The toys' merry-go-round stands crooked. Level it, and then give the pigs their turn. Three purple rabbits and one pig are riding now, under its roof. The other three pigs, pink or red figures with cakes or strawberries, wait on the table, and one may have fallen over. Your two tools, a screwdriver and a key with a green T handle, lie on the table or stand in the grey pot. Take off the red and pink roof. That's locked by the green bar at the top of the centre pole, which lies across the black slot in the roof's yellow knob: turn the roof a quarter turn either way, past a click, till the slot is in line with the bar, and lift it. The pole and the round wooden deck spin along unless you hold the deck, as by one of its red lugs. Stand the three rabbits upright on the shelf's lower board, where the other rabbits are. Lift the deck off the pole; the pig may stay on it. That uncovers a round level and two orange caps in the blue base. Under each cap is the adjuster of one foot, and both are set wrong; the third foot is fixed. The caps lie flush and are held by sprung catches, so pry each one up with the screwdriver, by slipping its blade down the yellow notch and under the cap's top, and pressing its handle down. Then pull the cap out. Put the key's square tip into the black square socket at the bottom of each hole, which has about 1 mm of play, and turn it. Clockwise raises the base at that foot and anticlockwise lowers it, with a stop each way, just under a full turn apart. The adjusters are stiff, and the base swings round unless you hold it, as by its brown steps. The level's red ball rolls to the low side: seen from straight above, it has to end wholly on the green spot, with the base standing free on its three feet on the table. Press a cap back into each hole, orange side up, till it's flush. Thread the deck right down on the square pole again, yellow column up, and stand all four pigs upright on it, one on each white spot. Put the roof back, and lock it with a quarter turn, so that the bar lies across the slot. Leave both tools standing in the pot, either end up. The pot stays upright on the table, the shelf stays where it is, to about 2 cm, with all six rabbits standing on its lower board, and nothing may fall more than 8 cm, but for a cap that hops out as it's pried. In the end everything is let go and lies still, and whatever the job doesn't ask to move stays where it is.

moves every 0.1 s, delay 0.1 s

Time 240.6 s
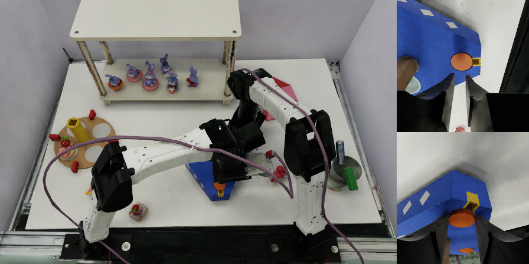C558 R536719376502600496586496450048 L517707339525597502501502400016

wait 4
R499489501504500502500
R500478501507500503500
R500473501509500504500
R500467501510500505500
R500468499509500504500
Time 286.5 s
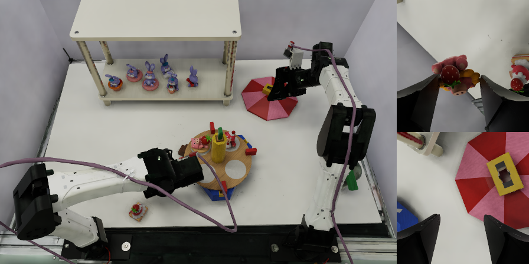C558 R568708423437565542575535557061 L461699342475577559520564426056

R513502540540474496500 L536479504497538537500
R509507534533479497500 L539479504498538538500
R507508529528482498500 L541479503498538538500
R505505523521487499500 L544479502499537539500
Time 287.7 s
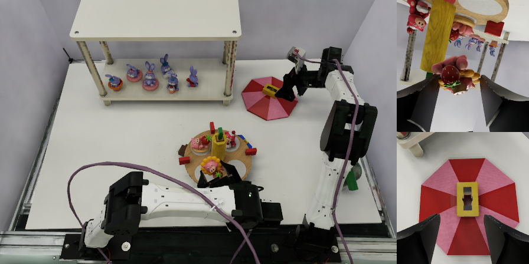C558 R573712433428552547557505582061 L515689340484564576407516467056

R500499506504499501500 L544502522503532544500
R500501503 L533505532503526540500
L525508541503520535500
L514515538504513525500
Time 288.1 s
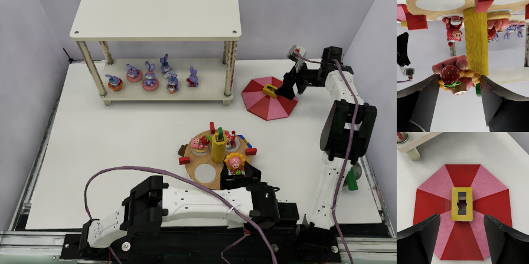C558 R573711435427549548556502583061 L527692347484560579402484493056

R500502498 L508521529504508517500
R500503497 L503523513504505512500
R500503497 L499524503504504511500
R500503497 L497520500504503509500
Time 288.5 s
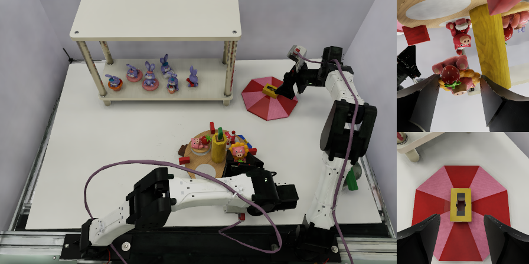C558 R573711435427549548556501583061 L529696354482559579403475497056

R500503497 L497513499504502508500
R500502497 L498507499504502506500
R500501498 L498504499504502506500
L498504499505502506500
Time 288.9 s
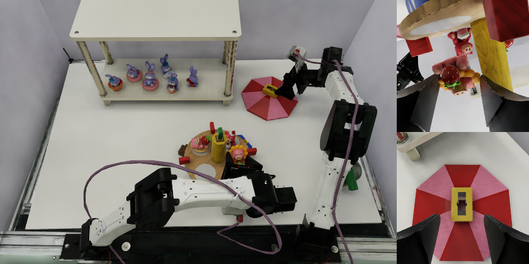C558 R573711435427549548556502583061 L529699354482559579404473498056

L498504499504502506500
L497504499504501506500
L498504500503501505500
L498502500502501503500
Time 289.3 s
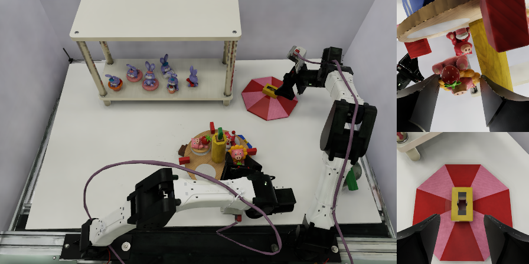C558 R573712435427549548556502583061 L529700355481555581405470498056

L498500499
L499498498
L501496499
L501496499
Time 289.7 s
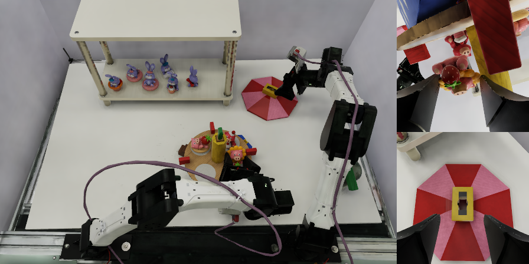C558 R573712434427549548556503583061 L528701354479554582406467498056

L501496499
L501496500
L501496500
L500497500
L500497500
L500497500
L500497500
L500497500
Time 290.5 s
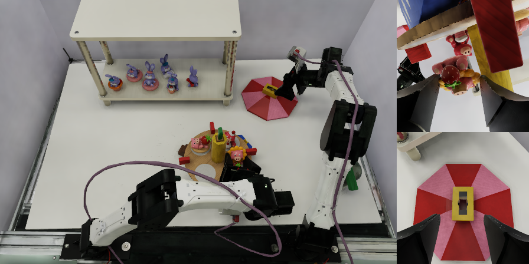C558 R573712434427549548556503583061 L528701354480554582405468498056

L500497500
L500497500
L500497500
L500497500
L502502497499502498500
L505507495498505497500
L503513493498506498500
L501517492497506500500
L501518493498504500500
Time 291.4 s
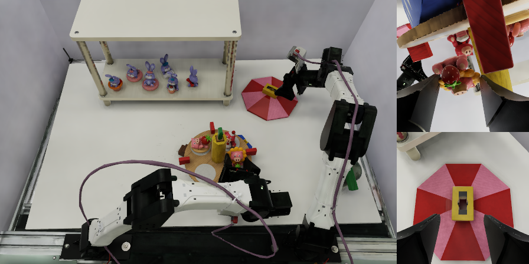C558 R573712434427549548556503583061 L528701353484554582405469502056

L500518495498503501500
L500517497
L499515497498501501500
L500511498
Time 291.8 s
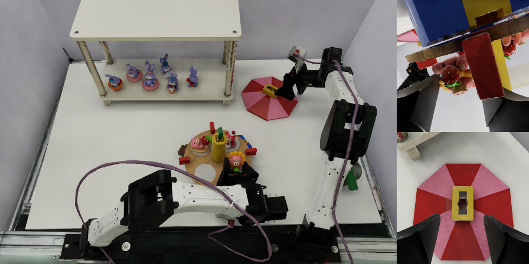C558 R573712434427549548556503583061 L528705352486555583405468505056

L500508498
L499507498
L499507498
L499507498
